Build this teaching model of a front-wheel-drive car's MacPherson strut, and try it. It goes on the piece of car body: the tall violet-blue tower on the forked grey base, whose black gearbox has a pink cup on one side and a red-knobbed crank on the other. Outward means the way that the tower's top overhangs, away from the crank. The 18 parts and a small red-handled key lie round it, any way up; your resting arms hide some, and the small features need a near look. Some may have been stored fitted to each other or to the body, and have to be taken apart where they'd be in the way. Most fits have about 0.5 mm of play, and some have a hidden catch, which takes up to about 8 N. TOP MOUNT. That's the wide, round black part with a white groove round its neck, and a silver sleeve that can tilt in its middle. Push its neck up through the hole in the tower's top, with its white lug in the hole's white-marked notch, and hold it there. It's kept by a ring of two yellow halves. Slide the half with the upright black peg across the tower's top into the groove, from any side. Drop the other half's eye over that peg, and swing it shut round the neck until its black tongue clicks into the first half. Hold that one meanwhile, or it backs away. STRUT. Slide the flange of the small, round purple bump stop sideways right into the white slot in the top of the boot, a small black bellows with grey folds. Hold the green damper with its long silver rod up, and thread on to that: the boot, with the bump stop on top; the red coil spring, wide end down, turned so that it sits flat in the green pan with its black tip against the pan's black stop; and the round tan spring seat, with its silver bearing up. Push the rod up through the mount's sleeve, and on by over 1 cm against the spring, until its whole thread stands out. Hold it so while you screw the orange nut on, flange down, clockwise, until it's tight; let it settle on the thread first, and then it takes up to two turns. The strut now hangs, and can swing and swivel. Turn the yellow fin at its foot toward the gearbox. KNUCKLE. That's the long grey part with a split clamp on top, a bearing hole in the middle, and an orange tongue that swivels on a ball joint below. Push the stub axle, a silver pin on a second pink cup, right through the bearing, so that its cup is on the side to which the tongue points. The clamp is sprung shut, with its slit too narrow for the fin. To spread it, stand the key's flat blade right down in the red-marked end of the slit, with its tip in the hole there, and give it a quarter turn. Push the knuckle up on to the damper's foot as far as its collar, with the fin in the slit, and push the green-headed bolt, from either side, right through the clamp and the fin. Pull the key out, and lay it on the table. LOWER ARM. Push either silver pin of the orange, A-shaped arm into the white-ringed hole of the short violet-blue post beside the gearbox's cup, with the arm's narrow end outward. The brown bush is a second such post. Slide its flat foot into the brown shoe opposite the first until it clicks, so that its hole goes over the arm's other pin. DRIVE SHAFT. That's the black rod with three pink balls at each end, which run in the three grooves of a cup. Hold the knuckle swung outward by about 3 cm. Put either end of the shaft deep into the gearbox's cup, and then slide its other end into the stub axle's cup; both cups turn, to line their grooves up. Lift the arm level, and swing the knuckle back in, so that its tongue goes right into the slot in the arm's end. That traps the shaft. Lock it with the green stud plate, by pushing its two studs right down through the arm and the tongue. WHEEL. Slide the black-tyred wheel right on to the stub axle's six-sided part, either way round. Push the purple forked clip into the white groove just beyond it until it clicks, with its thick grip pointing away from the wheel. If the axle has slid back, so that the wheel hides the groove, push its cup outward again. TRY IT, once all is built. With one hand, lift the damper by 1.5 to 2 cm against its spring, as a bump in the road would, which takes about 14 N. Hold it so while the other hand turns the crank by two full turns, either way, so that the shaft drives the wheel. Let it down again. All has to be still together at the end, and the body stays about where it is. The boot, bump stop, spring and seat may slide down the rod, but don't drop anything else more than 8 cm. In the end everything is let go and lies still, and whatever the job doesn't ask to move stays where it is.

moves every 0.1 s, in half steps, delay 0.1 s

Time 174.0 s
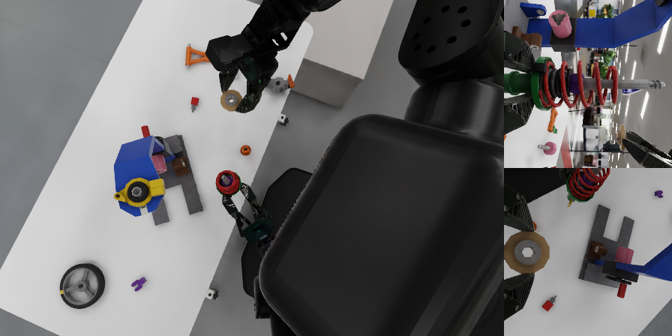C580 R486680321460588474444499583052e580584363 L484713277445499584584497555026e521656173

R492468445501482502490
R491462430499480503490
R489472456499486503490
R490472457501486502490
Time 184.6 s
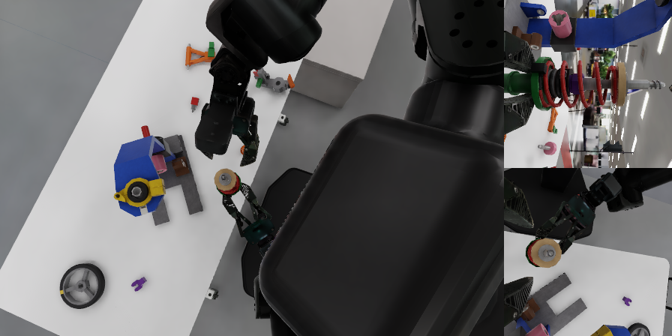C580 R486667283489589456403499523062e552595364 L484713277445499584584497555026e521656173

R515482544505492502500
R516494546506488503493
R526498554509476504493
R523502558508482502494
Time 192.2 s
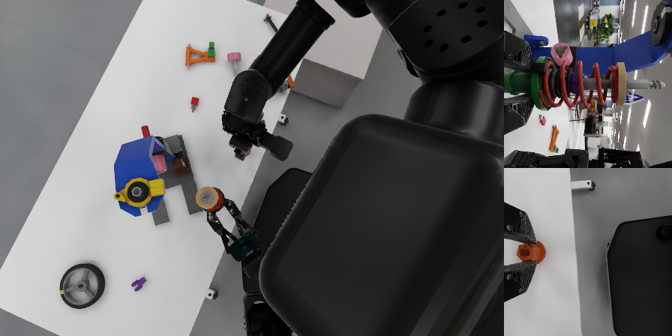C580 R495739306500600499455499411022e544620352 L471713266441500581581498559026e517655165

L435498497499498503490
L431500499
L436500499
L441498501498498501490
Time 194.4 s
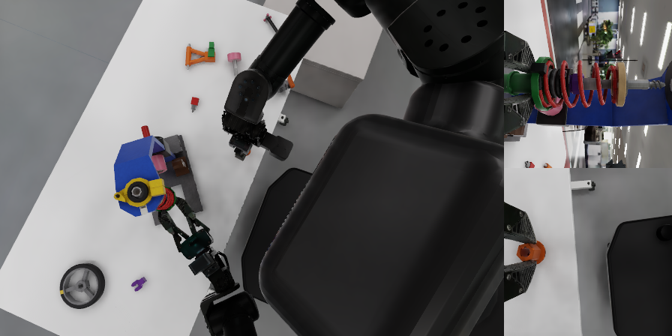C580 R495739306500600499455499411022e544620353 L441713266439500579579500561026e504655171

R501450518500496500490
R503438537498492501490
R503448558499490503490
R500462566499486503490
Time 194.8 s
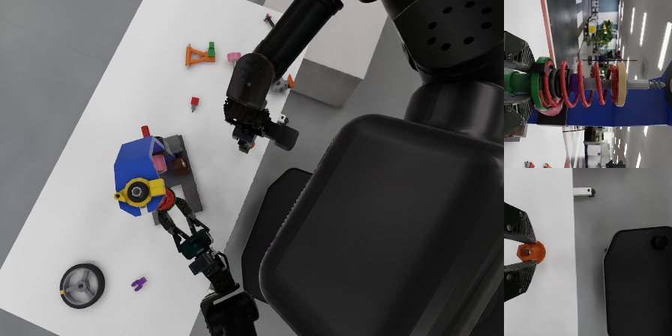C580 R498730311502600499459500409022e548614357 L440713266439500579579500561026e504655171

R501470568501486502490
R476444536502484503490
R454416503502478503490
R432404472498478505490
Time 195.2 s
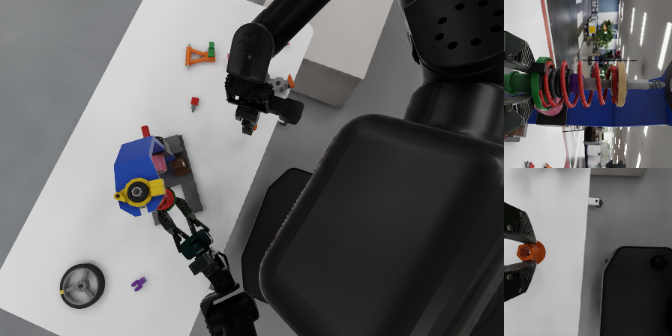C580 R499721321502600500471501404022e550607360 L440713266439500579579500561026e504655171

R427408458498480505490
R429410450499480503490e449496491
R428408453499480503490e446496489
R427410451498480505490
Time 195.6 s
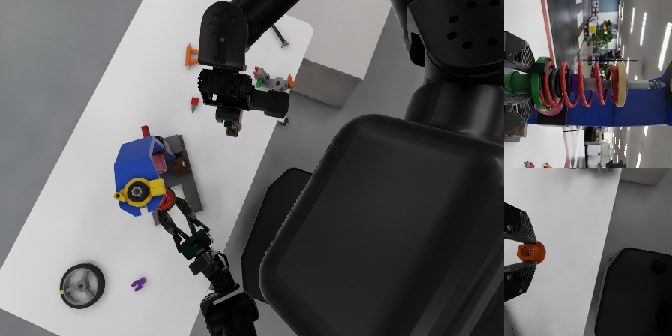C580 R487703314503600501485501401022e542604360 L440713266439500579579500561026e504655171

R429410455498480505490
R431410454497480504490
R430410456500480504490
R431410454500480504490
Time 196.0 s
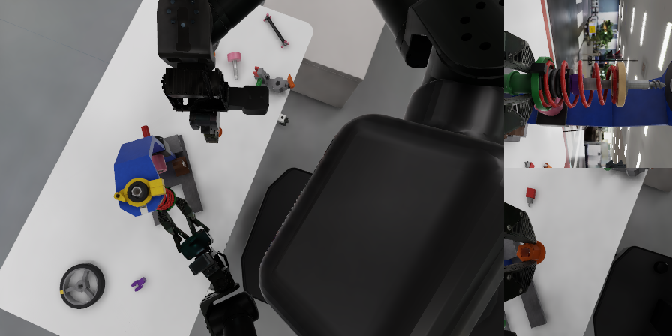C580 R476686305502600500499500400022e529600356 L440713266439500579579500561026e504655171

R433408453499480503490
R434408455499480503490
R435410456500480504490
R436414451502480503490
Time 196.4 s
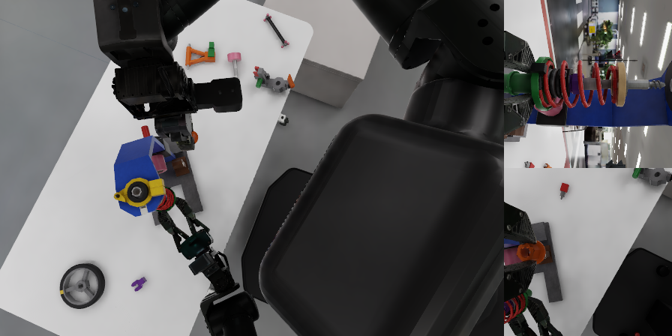C580 R464669296502600500514500401022e515592350 L440713266439500579579500561026e504655171

R436416446501480502490
R445434442499482503490
R453452444502486503490
R462464443501488502490
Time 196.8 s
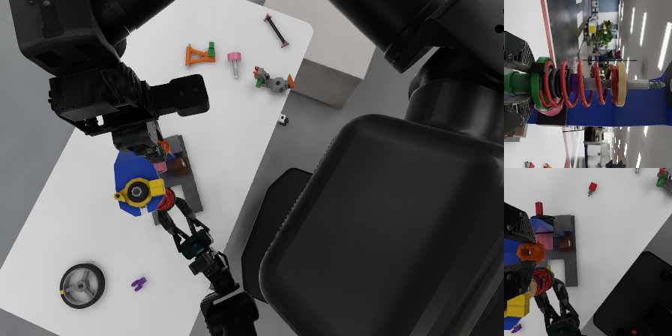C580 R453655286501600501526500404022e503584339 L440713266439500579579500561026e504655171

R464472440500488500490
R470482441500490500490
R475488447500492500490
R481488458500494500490e477478458
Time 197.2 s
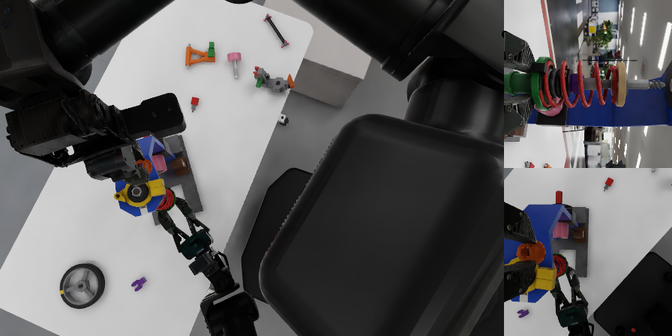C580 R447650276501600501533501406022e495580328 L440713266439500579579500561026e504655171

R485490469501496502490e485478469
R487490477501496502490
R490494478498496501490
R492494477
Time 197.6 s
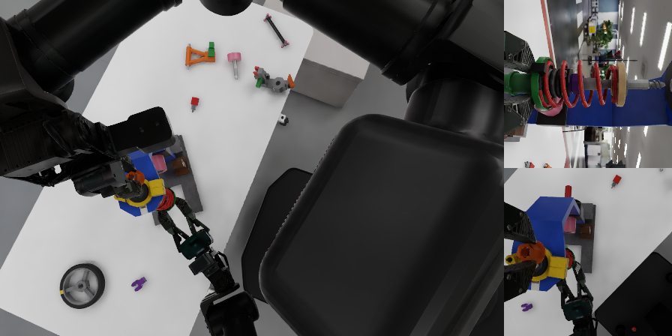C580 R444649270500600501536501407022e491578322 L440713266439500579579500561026e504655171

R493494479498496501490
R495494478
R493494479
R494494481500498500490
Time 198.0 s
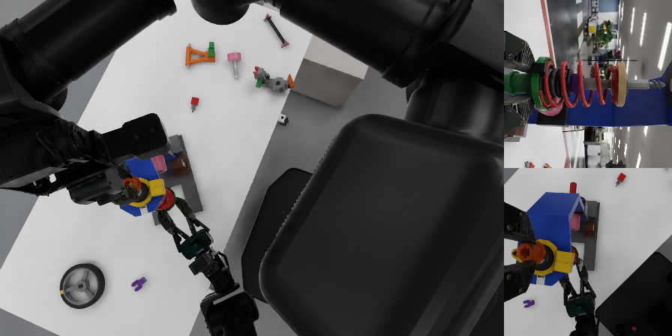C580 R442649268500600501538501407022e490578319 L440713266439500579579500561025e504655171

R496494484
R499494489
R500496496
R500496496
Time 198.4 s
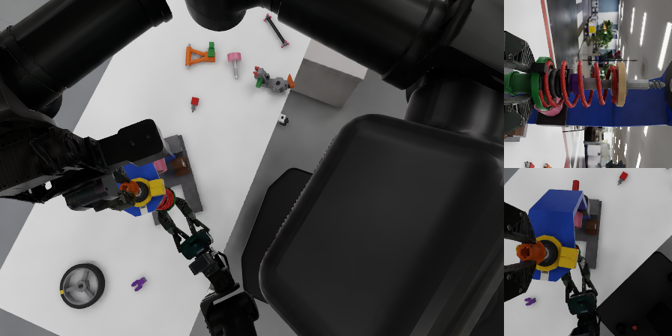C580 R442648266500600501538501408022e489577317 L440713266439500579579500561025e504655171

R500496496
R500496496
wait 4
L499494503497500499490
L500488504
L502488503
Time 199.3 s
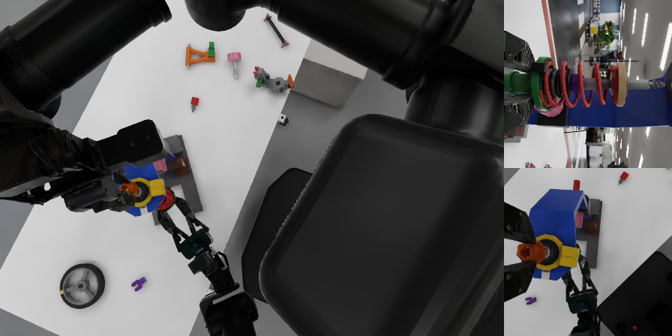C580 R442648265500600501539501408022e489577316 L440712266438501579579500562025e504654169

L504498500
hold
hold
hold
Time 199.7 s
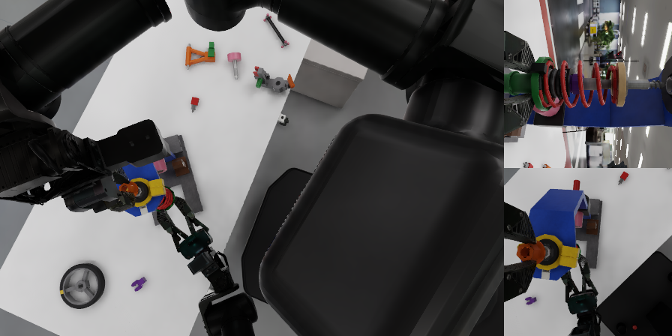C580 R442648265500600501539501408022e489577316 L440711266439501579579500561026e503654167

hold
L503496501499500498490
L503494501498502497490
L503488501
L500486500
L500484500
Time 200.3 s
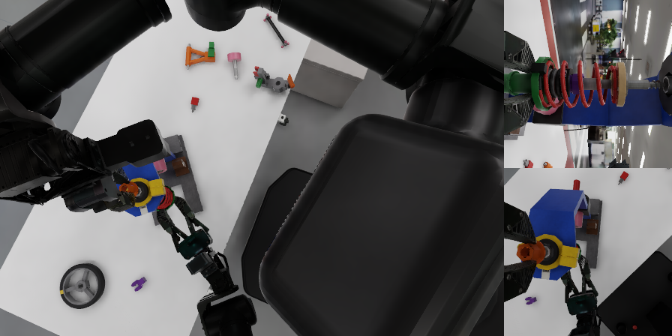C580 R442648265500600501539501408022e489577316 L441710266439503580580499561026e503653164

L501480502
L499476503
L499478503
L499474503
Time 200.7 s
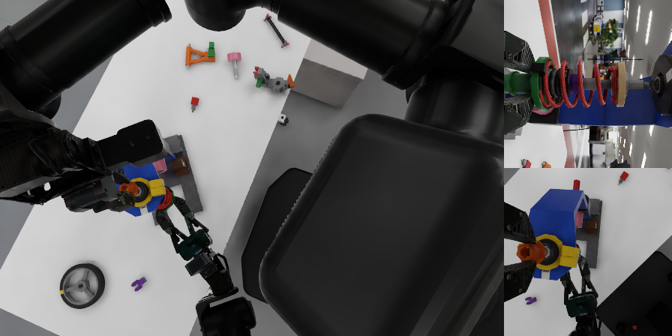C580 R442648265500600501539501408022e489577316 L441707266439503579580499561026e502651160

L499474503
L499476503
L499478503
L499486503
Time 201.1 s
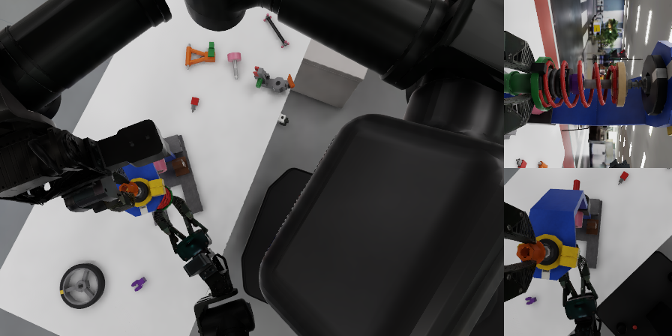C580 R442648265500600501538501408022e489577316 L441704266439503580580499561026e501650157

L499490503
L501494502
L500494500
L498496501
L499496503
L498496501
L498496501
L498496501
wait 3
L498494501
L498492501
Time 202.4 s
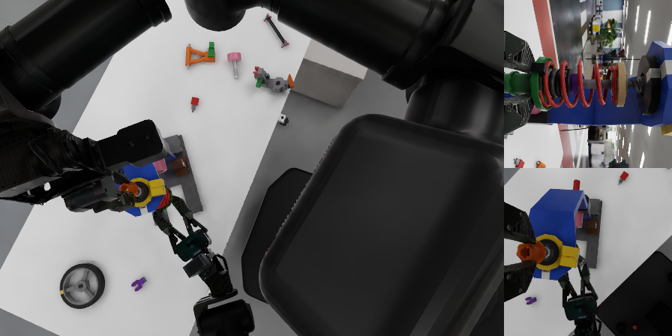C580 R442648265500600501538501408022e489577316 L441703266440503580580499561026e501649156

L498486501
L498482501501498502490
L497478504
L497474504
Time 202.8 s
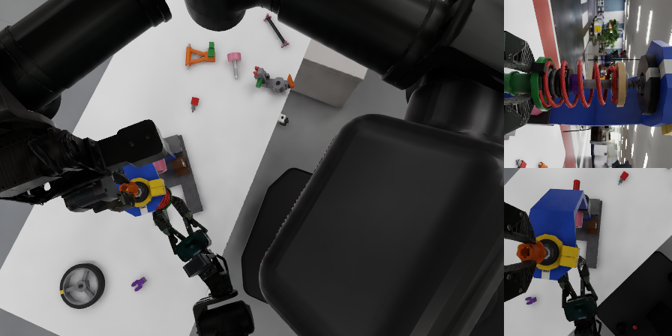C580 R442648265500600501538501408022e489577316 L441703266439504579579500561026e501649155

L498472505506500503490
L497468506506500503490
L497466506506500503490
L496462509508500502490
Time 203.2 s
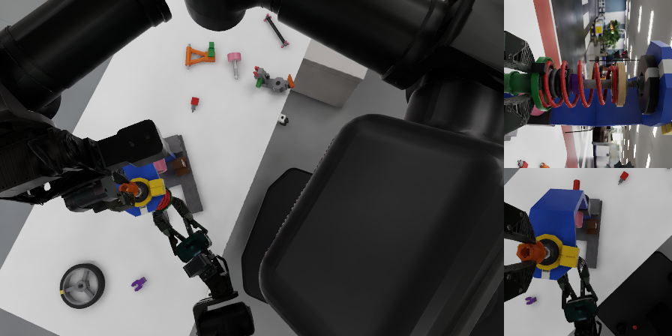C580 R442648265500600501538501408022e489577316 L441702265439505579579501561026e501648154

L496462509508500502490
L495464507506500503490
L494466506505500502490
L494466506505500502490
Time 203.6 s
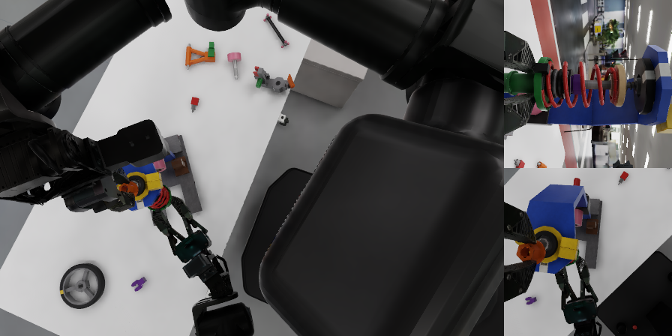C580 R442648265500600501538501408022e489577316 L441700266439505579579501561026e500647152

L495466507508500502490
L495466507508498502490
L494466506506498503490
L495466507506500503490
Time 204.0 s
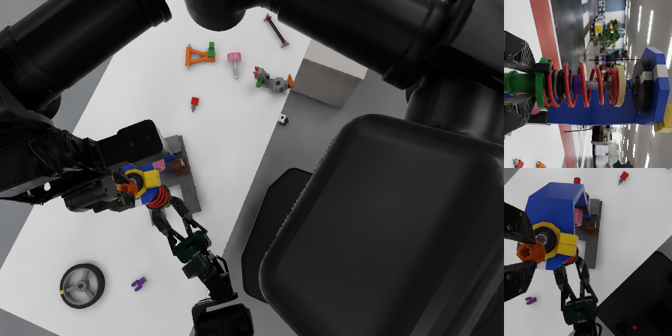C580 R442648265500600501538501408022e489577316 L441699265439505579579501561026e500647151

L495470507506500503490
L494472506506500503490
L494474506505500502490
L494474506505500502490
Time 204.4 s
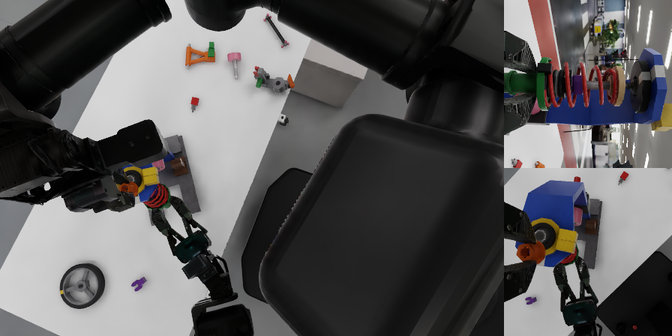C580 R442648265500600501538501408022e489577316 L441698265439505579579501561026e500646151

L495474507506500503490
L493480504505500502490
L493486504
L495490503
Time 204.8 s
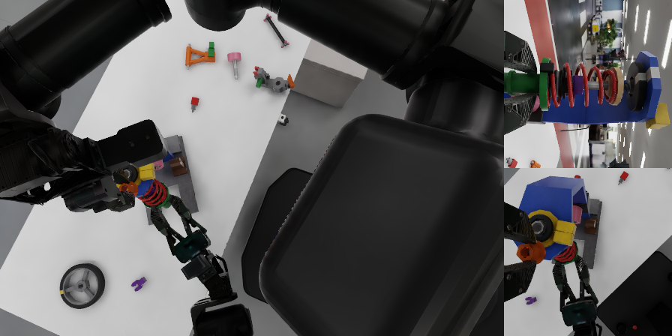C580 R442648265500600501538501408022e489577316 L441695266439502579579500561026e500646150

L502508499
L510512501
L510514501
L509514500
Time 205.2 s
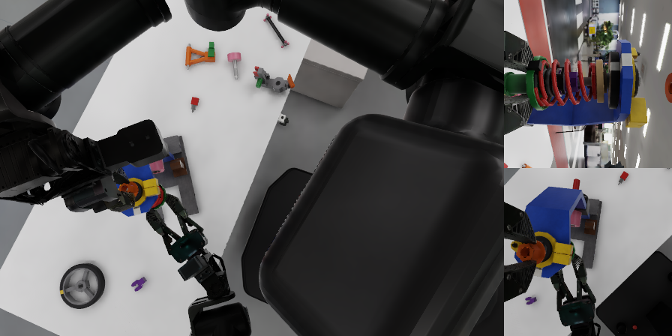C580 R442648265500600501538501408022e489577316 L439693266439501579579499561026e499646151

L506512499
L504508500
L503506498
L502504499
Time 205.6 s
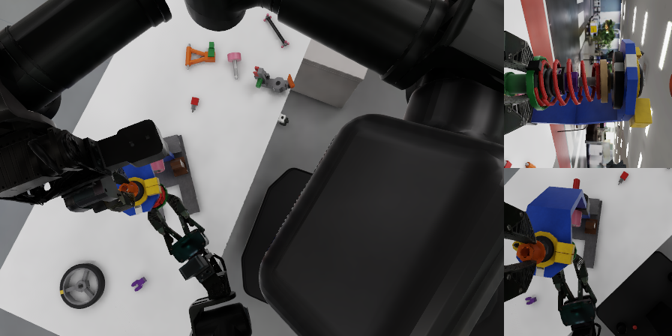C580 R442648265500600501538501408022e489577316 L440694266439502579579499561026e499646151

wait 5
L497498499
L496498500
L494498501
L489498501
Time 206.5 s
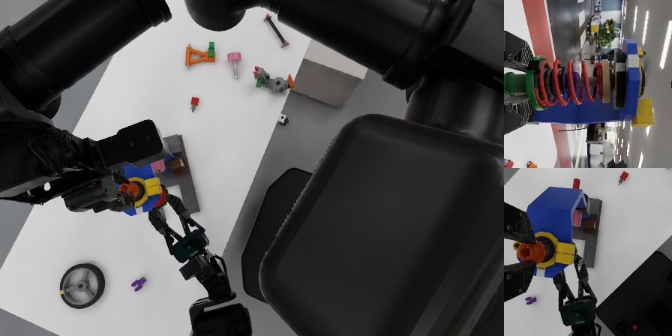C580 R442648265500600501538501408022e489577316 L440695266439502580580499561026e499646151

L488500500
L491500500
L492498502
L494496501
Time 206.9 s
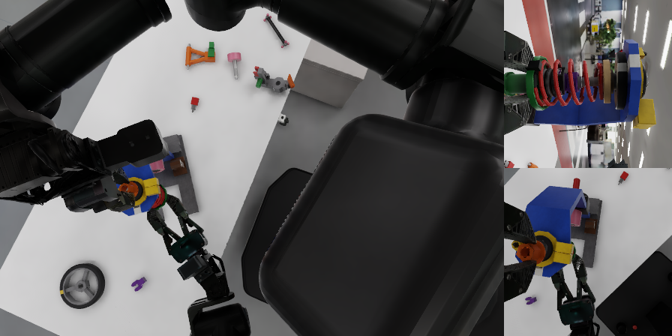C580 R442648265500600501538501408022e489577316 L439695266439502580580500561026e499646151

L494496501
L496496500
L496496500
L496496500
L498496501
L498498501
hold
